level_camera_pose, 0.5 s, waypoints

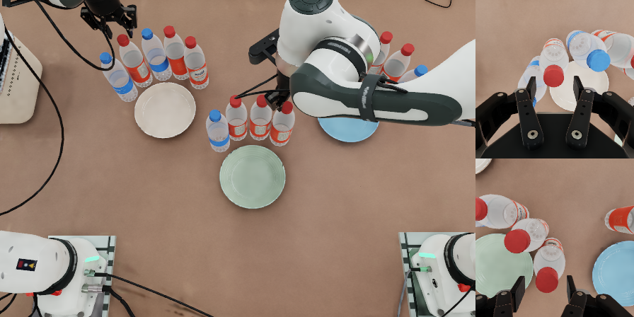R 109 803 417, 0 100 1, 80 0 61, 54. L -341 803 628, 0 100 0, 100 0 3, 54. Camera 1048, -2 95 31, 100 2 0
R527701354500600501580500561054 L415701407500600500600500503054

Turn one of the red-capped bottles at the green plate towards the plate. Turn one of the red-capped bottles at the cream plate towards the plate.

R527707354500600500580500561012 L415707408500600500600500504012
